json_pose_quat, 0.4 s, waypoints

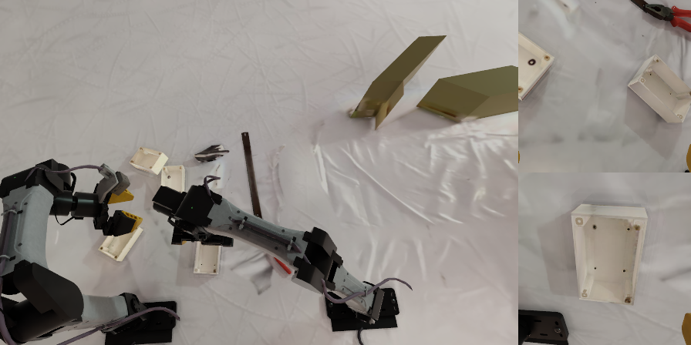R 182 112 132, -11 14 -98, -7 -99 -13, 93. L 263 292 175, 9 -70 -71, -78 -49 39, 93. Camera 42 -28 886, 39 -2 -92, -6 -100 0
{"right": {"position": [0.182, 0.112, 0.132], "rotation": [0.066, -0.996, 0.032, 0.056], "gripper": 0.093}, "left": {"position": [0.263, 0.292, 0.175], "rotation": [0.327, 0.839, -0.387, 0.202], "gripper": 0.093}}

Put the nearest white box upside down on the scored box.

{"right": {"position": [0.138, 0.122, 0.041], "rotation": [0.001, -0.996, 0.045, 0.075], "gripper": 0.094}, "left": {"rotation": [0.326, 0.839, -0.386, 0.202], "gripper": 0.094}}
